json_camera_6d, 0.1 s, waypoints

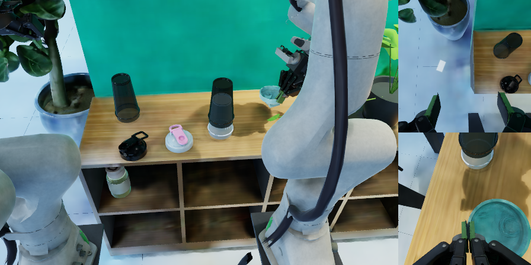R 278 -117 1130, -52 76 39, -33 -60 73, 5. L -445 -218 817, -5 29 96, 99 -8 8, 88. Camera 1092, 0 -73 -68
{"right": {"position": [0.278, -0.117, 1.130], "rotation": [-0.790, -0.250, -0.560, -0.329, -0.599, 0.731], "gripper": 0.005}, "left": {"position": [-0.445, -0.218, 0.817], "rotation": [-0.099, -0.955, 0.280, 0.994, -0.081, 0.076], "gripper": 0.088}}

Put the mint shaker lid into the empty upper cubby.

{"right": {"position": [0.271, -0.117, 1.098], "rotation": [-0.738, -0.188, -0.648, -0.503, -0.488, 0.714], "gripper": 0.000}, "left": {"position": [-0.445, -0.218, 0.817], "rotation": [-0.100, -0.955, 0.280, 0.994, -0.081, 0.077], "gripper": 0.088}}
